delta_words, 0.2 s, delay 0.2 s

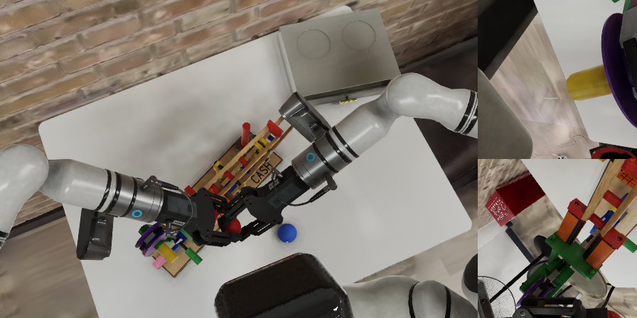R -5 733 96, -74 46 -50, 65 68 -33, 40. L -13 729 100, 78 61 -12, -10 31 94, 39. Camera 990, 0 96 27, 100 0 0

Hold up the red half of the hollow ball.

R down 1 tipaway 0 open 13 L down 1 tipaway 0 close 39
